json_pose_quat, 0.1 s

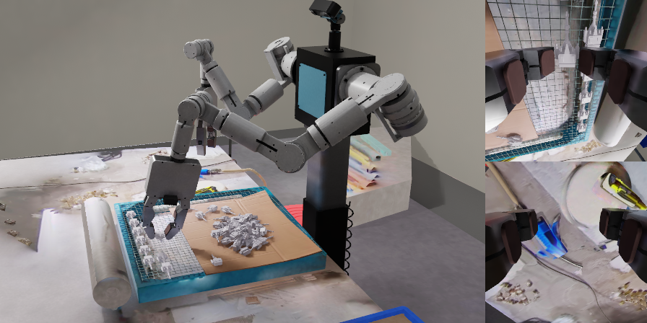R 364 -435 163, 2 0 -100, 65 76 2, 101. L 705 177 101, 20 -17 -96, 98 -5 22, 35. Camera 983 1742 928, -32 -88 -34, -94 34 0
{"right": {"position": [0.364, -0.435, 0.163], "rotation": [0.011, 0.349, 0.937, 0.005], "gripper": 0.101}, "left": {"position": [0.705, 0.177, 0.101], "rotation": [0.133, 0.724, 0.677, 0.017], "gripper": 0.035}}

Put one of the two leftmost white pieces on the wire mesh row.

{"right": {"position": [0.366, -0.433, 0.164]}, "left": {"position": [0.708, 0.182, 0.090], "rotation": [0.135, 0.721, 0.679, 0.013], "gripper": 0.034}}
